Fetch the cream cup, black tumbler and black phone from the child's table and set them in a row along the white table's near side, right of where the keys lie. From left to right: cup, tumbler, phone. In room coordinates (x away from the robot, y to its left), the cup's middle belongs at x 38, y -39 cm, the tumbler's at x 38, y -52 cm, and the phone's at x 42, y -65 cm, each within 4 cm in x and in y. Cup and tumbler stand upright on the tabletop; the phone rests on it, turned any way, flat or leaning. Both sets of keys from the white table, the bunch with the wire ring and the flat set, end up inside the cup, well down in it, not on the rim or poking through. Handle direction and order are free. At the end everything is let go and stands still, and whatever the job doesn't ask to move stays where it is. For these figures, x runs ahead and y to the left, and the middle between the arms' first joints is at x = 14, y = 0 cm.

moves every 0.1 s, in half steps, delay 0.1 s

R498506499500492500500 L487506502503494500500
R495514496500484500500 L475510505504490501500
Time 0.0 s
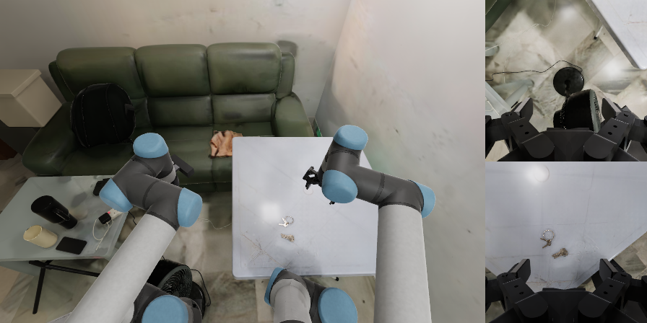C551 R567672348500600500575500434085 L438674343498600497577500436085

R492530491500464500500 L444524510511476502500
R486546485500448500500 L417536513516466503500
R481566479500422500500 L380552520523448504500
R475584473500402500500 L350564524529436504500
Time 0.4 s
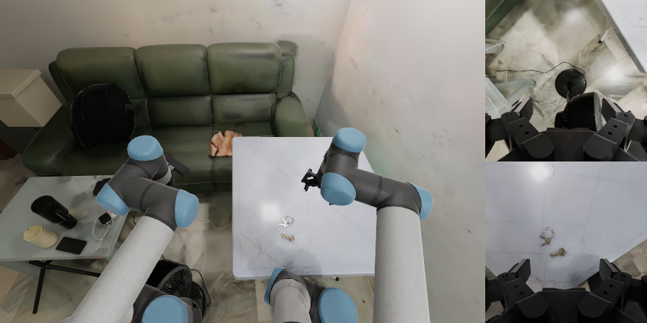C551 R566676347500600501584500446085 L431677345497600502583504444085

R468604467500378500500 L322576529533424505500
R463620463500360500500 L302582530537416506500
R460632458498346499500 L289588530539410507500
R459640456498338499500 L284590530542406507500
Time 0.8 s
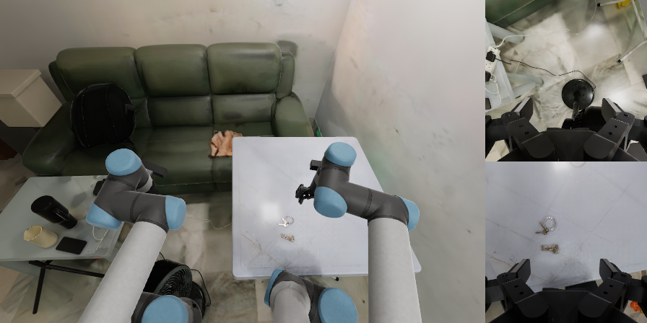C551 R562690343500600501600500503085 L407687350491598517597512479085

R457642455498334499500 L279592529542404507500
R457644455498332499500 L279594529543404508500
R460634458500342500500 L278594528543404508500
R462626459500352500500 L278594528543404508500
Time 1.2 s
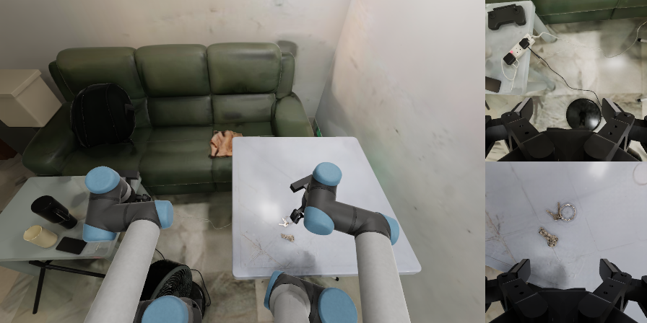C551 R557704339500600501580499560085 L384696354481594528598515516085

R468608464499374502500 L278594525545404509500
R472594468497392500500 L278594525545404509500
R478574473497418500500 L285592523545408509500
R481558479497438500500 L290590522543410511500
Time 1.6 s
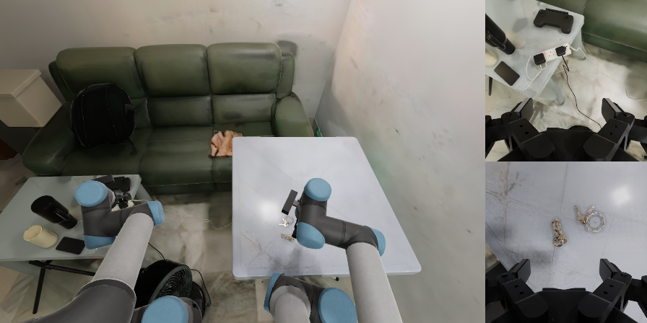C551 R554717336500600501540499591085 L358706358465587534583512555085

R487540484497460500500 L314580519539420510500
R492526488499476502500 L337570518536430510500
R495516490500486500500 L373554512528446508500
R498510493500494500500 L403542509522458506500
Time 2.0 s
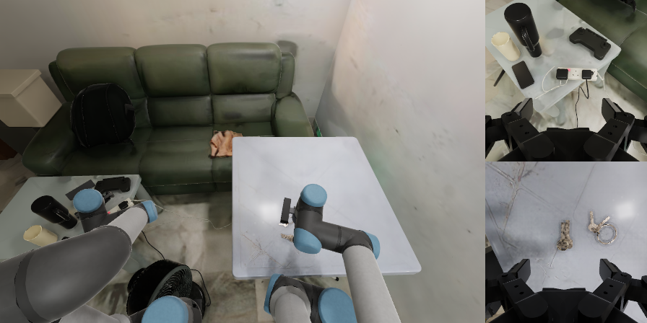C551 R553721334500600500525500597085 L335716361449579534559503581085

R497508495 L436528503515472505500
R498506496 L462518501509484502500
R498504496 L480512499504490501500
R500502497 L490508499
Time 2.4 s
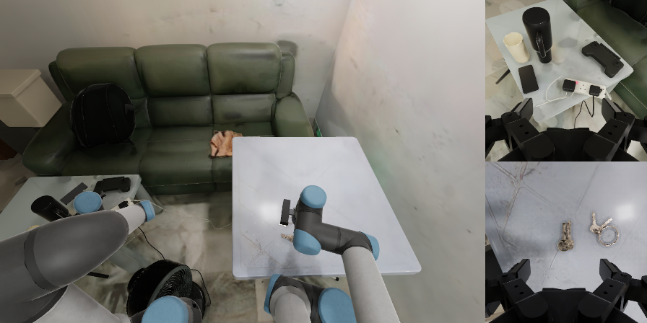C551 R553721334500600501524499597085 L329718362445577533551500586085

L494506498
L497504497
L497502497
L500502497
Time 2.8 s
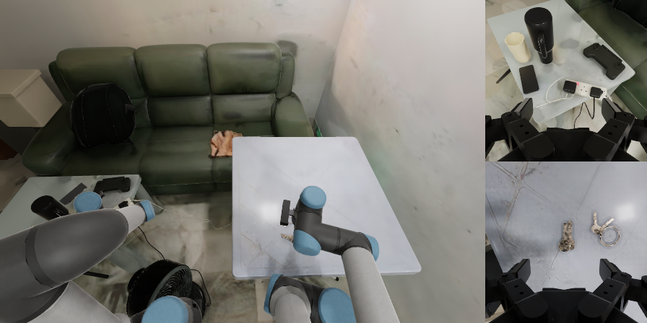C551 R552722334500600500524500597085 L328719362445577533550499586085

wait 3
R500510500500500500493 L490510496
R499520502500500500493 L477518493500504500500
R500544503500498500463 L449540485504506498500
R499564502500498500463 L423558481507508498500
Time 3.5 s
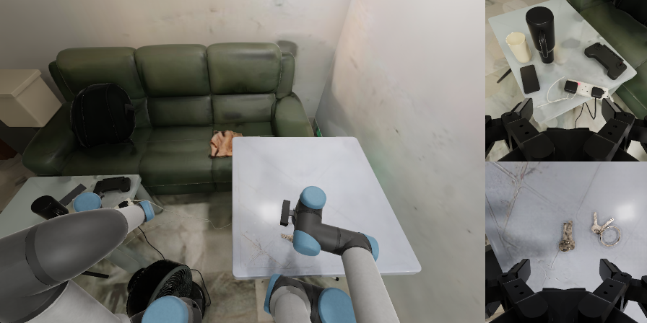C551 R553724334500600500524500597080 L325721361445577533551499586085

R499580502499498502467 L387586471510510498500
R500588500499498502470 L358606465513514500500
R498580499499500502478 L335624458514516502500
R498568499500500500492 L321636454517518504500
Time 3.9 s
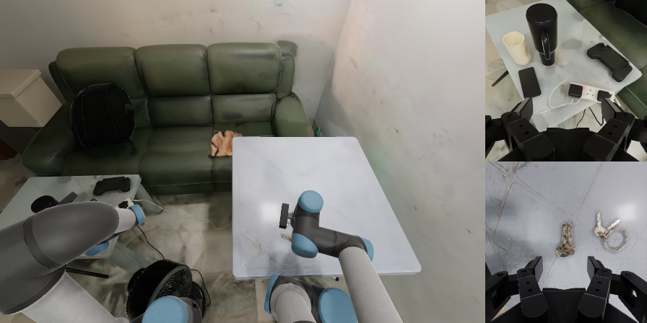C551 R553732334500600500523500597048 L313731358447576538554495584085

R498548499 L312642449518518507500
R498530499 L308646447518520510500
R498518499 L306648446518520516500
R498510499 L305648445518520519500
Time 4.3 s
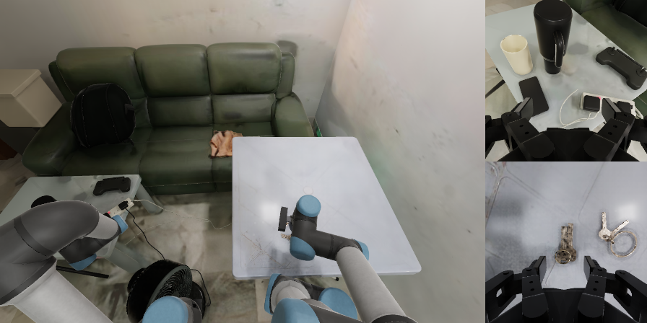C551 R553737334500600501523499597048 L290748352448571547560491579085

R498506499 L305650445517520523500
R498504499 L306650443516520524500
R498504499 L310646444513518527500
L313644444512518529500
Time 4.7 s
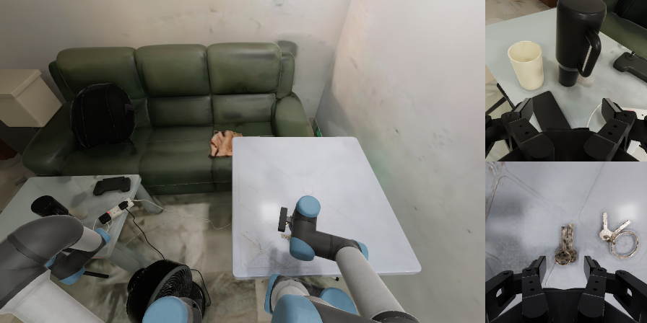C551 R553738334500600500523500597048 L266765346446563556567492573085

L332630450509516529500
L351616456508514528500
L384590466506512524500
L412570474506508518500
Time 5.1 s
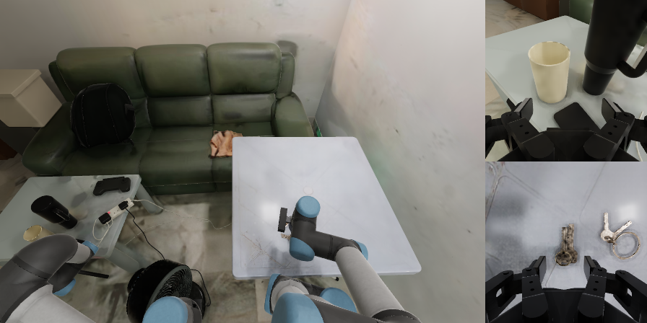C551 R552738334500600500523500597048 L245782340443553563573498569085

L445546484504506511500
L468528491502504507500
L485516495
L493508499
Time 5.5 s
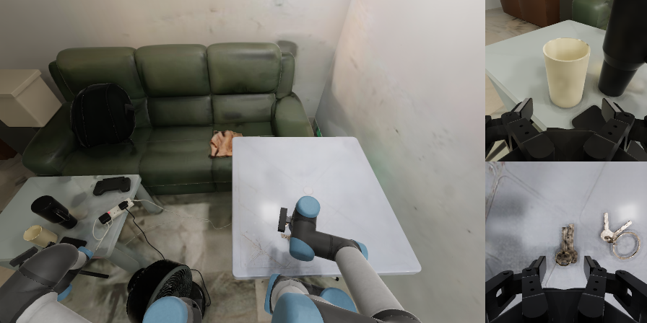C551 R552738334500600500523500597048 L239786338442550564574500567085

L497506500
hold
hold
hold
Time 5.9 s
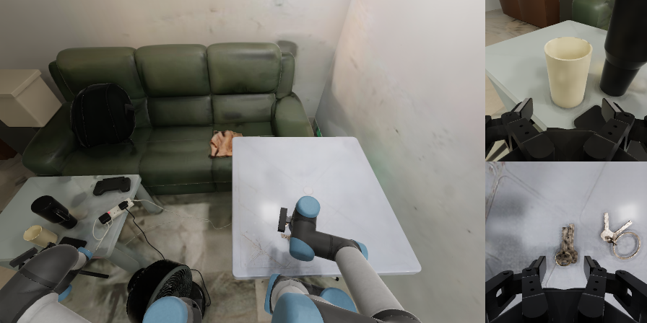C551 R552738334500600500523500597048 L239786338442550564574500567085

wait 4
R500506500500502500500 L496504505
R500514500500506500500 L492510509
R500518500 L484524518
R500522497 L476536527
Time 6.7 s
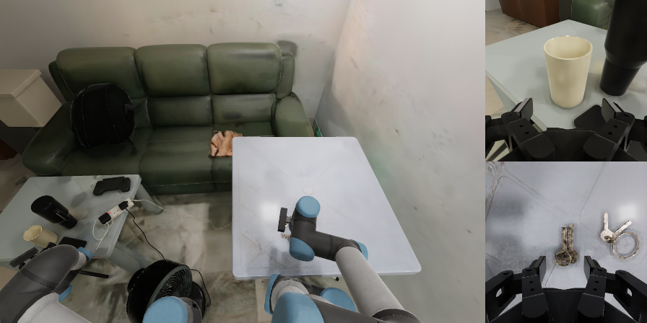C551 R552739334500600501525499597048 L238788339442550564574500567085

R500520497 L469548539
R500514497 L464558548
R500510497497500500464 L463560550
R500506497497500500464 L464558548
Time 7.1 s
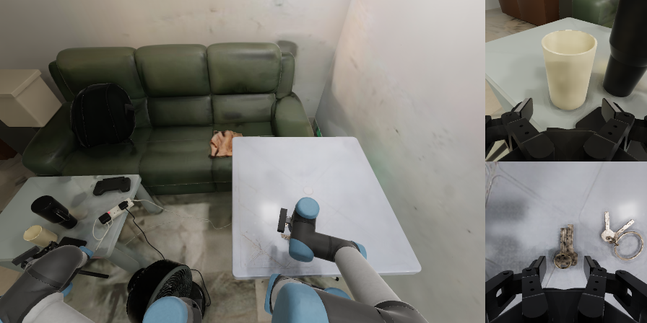C551 R552740334500600501526499597048 L234793343442550564574500567085

R500506497499500502464 L470548540
R501504498 L477538533
R500502500500500500473 L486524522
R500502500500500500486 L493514515
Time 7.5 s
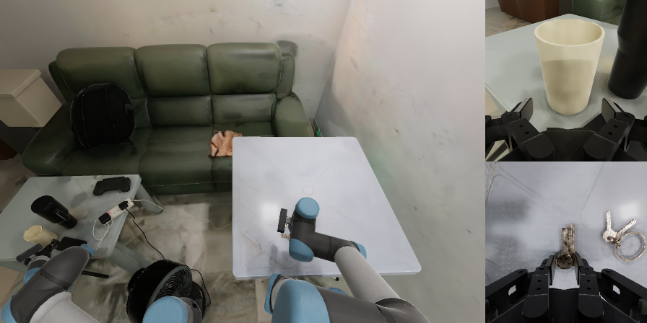C551 R553741334500600500526500597022 L231799347442550564574500567085

R500496497500500500490 L496508510
R498496499500500500490 L499504507
R498496499500500500490 L500502506
L500500506
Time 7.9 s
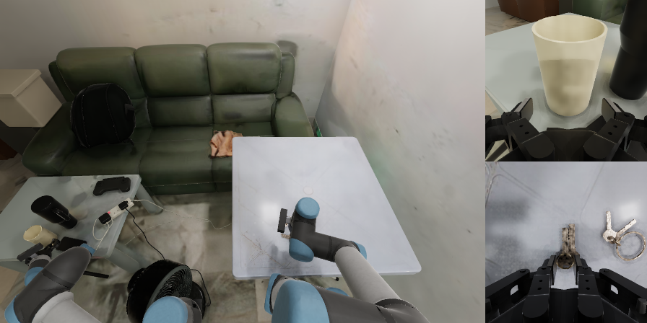C551 R552741334500600500526500597022 L230799348442550564574500567085

L502500504
hold
hold
hold
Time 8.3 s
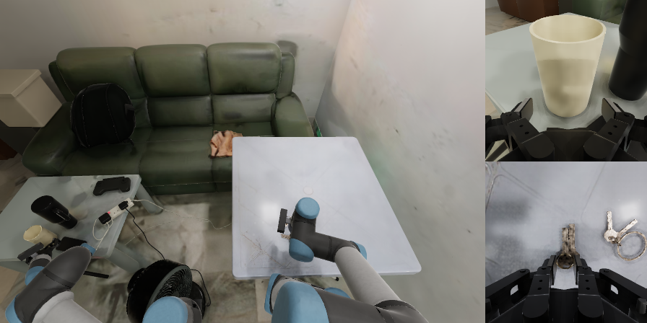C551 R552740333500600500526500597022 L230800348442550564574500567085

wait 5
R501488498 L492500506
R501476498 L485504514
R500460500 L472510526
R500448500 L463518540
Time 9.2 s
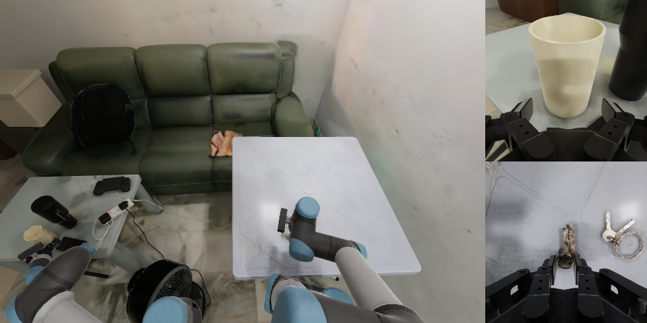C551 R552738334500600500526500597022 L230800349442550564574500567085

R496436505500504503490 L459518544
R492428509500508506490 L457518547
R480420523502518513490 L461512545
R467414535504528520490 L463510542
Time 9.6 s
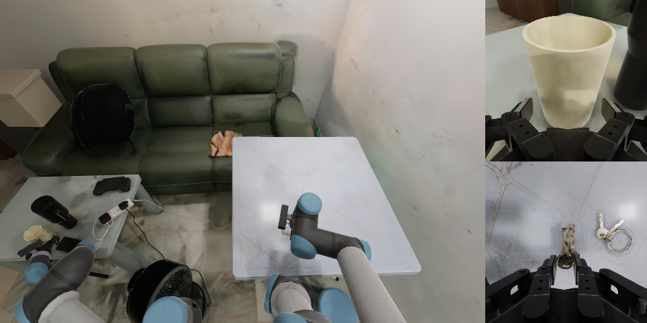C551 R551730335498600500529500596022 L224802355442550564574500567085

R454412550505540528490 L470506535
R445410561504550535490 L475504529
R437410570501556538490 L485504521
R435410576500558543490 L490504515
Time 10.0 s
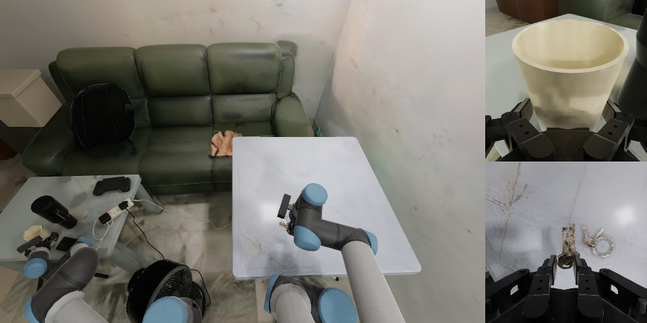C551 R545719342485599504546503589022 L221802358442550564574500567085

R433408577496560544490 L495504509
R432410579495560546490 L498504506
R432410579491560547490 L500504503
R432410579491560547490
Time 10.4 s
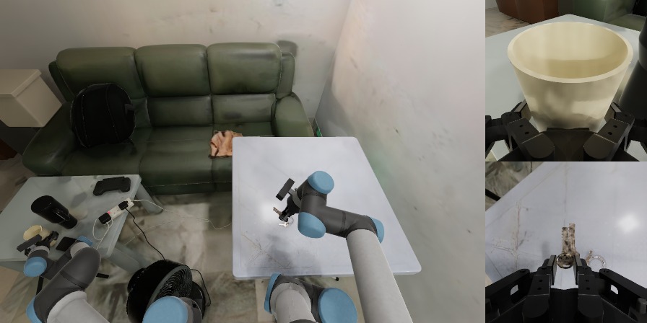C551 R538709350470595508563513577022 L220802359442550564574500567085

R432410579487558549490 L502502501500500500460
R432410579485556551490 L500502500500500500460
R433414577482554548490 L500500500500500500460
R436416574482552548490 L500500500500500500460
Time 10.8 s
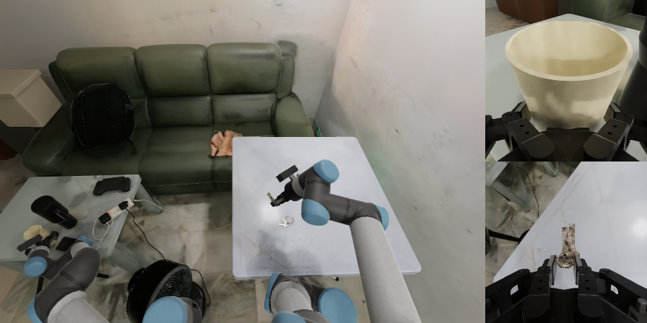C551 R529698359454588513575530559022 L220802359442550564574500567080

R446430562483542541490 L500500500500500500460
R456442551485534532490 L500500500500500500460
R470462535489522522490 L500500500500500500460
R482478521493514515490
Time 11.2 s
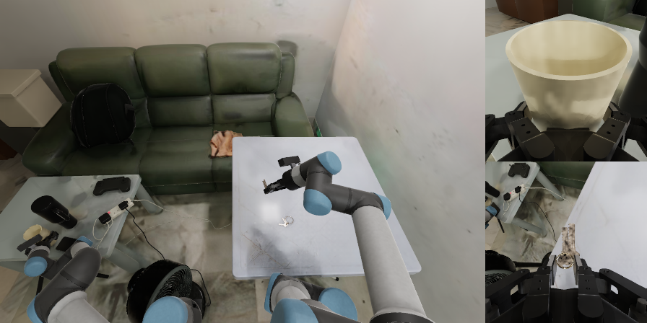C551 R523690366443581516577546544022 L220802359442550564574500567080

R490490512496508507490
R495496506497504503490
hold
hold
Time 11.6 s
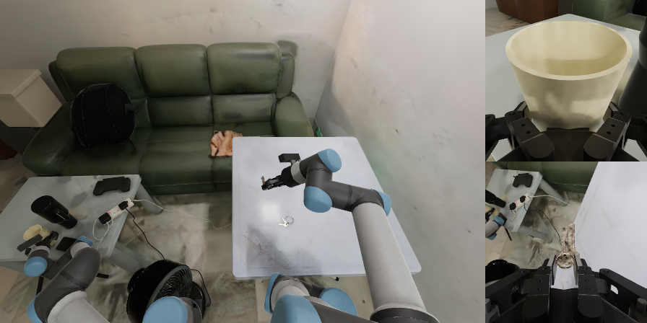C551 R522688368441579517577549540022 L220802359442550564574500567080

hold
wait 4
L498486496
L497472495
L500440487
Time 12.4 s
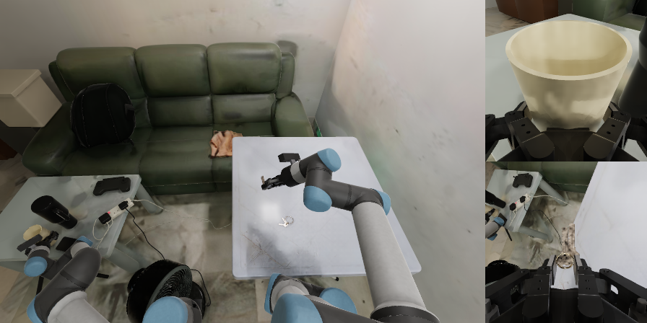C551 R522689368441579516577549540022 L221802359442550564574500567080

L506408481
L535376475
L563356470502502501490
L600342467502504501490
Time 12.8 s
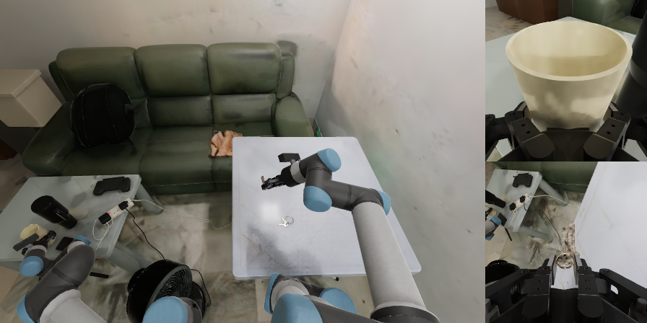C551 R522689368441579516577549540022 L223793357443551564574499567080

L631336465
L655332467500506503490
L671332470500508503490
L683336478500510503490
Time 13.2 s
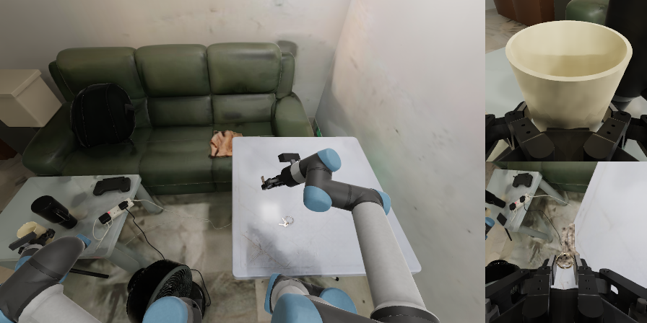C551 R522689368441579516577549540022 L239776353444551565576499565080

L689340483500512503490
L698348497502514501490
L706354506502516501490
L713366523502520501490
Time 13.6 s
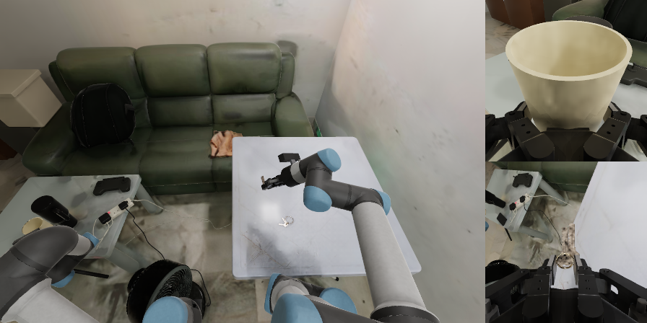C551 R522689368441579516577549540022 L261758352447551568579499562080

L721376535502524501490
L725390549503528503490
L728398560503532503490
L731406570503534503490
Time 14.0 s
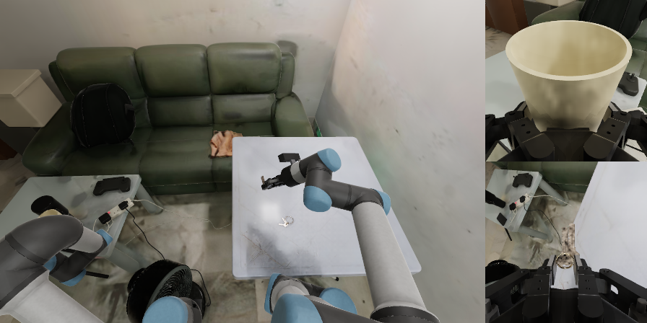C551 R522688368441579516577549540022 L288745357454551573584499554080

L732410574502534501490
L732414577500536503490
L732418577502536504490
L732420574502536507490
